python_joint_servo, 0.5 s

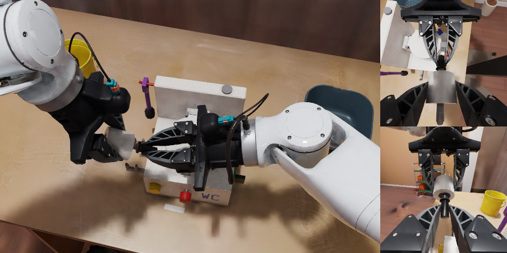R joints -27 -50 5 -85 59 -6 52, 380 81 204, -19 96 -23, 98 19 0, 15. L joints -8 -26 8 -116 -43 54 -54, 367 134 229, 7 -34 -94, -98 -19 0, 46. Camera 93 -59 809, 49 12 -86, 24 -97 0
right.servo_j([-0.470, -0.873, 0.080, -1.491, 1.033, -0.111, 0.901])
right.gripper.move(0.015)
left.servo_j([-0.142, -0.455, 0.145, -2.017, -0.750, 0.938, -0.944])
left.gripper.move(0.046)

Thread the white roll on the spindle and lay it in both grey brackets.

right.gripper.move(0.000)
left.servo_j([-0.143, -0.455, 0.145, -2.017, -0.751, 0.938, -0.944])
left.gripper.move(0.062)
